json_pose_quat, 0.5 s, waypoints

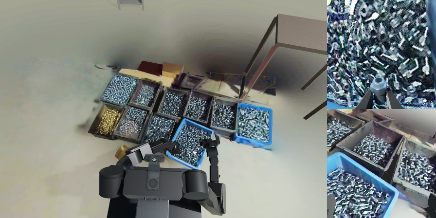R 423 -378 336, 93 -1 -36, 9 -96 27, 99. L 376 -163 137, 15 -45 -88, -78 49 -38, 15. Camera -160 -41 1577, 55 1 -84, 4 -100 1
{"right": {"position": [0.423, -0.378, 0.336], "rotation": [0.086, 0.815, 0.117, 0.560], "gripper": 0.099}, "left": {"position": [0.376, -0.163, 0.137], "rotation": [0.037, 0.444, -0.863, 0.239], "gripper": 0.015}}

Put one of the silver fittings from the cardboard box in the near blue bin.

{"right": {"position": [0.423, -0.378, 0.337], "rotation": [0.084, 0.815, 0.118, 0.561]}, "left": {"position": [0.384, -0.166, 0.094], "rotation": [0.031, 0.449, -0.866, 0.219], "gripper": 0.000}}
